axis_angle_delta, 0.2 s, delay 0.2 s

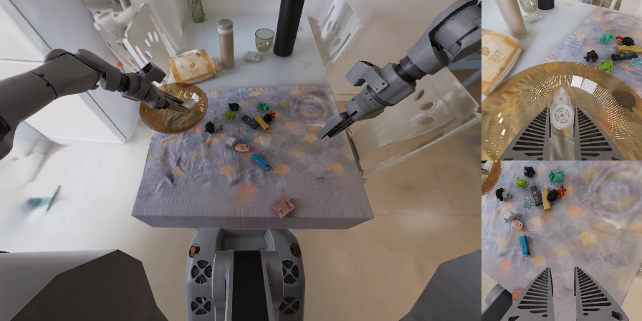R 435 -253 141, 3 35 -94, 40 -86 -31, 43. L 654 262 47, 38 -51 -77, -81 -59 -1, 44. Base. Head 0 60. Camera 50 26 633, 51 -1 -86, 0 -100 0

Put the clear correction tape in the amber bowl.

right position: 0.0 0.0 0.0; rotation: 0.42 -0.54 -0.73 0.1; gripper: 4.4
left position: -0.3 0.1 -1.4; rotation: -0.69 0.71 0.13 0.4; gripper: 3.8
base: 0.0 0.0 0.0
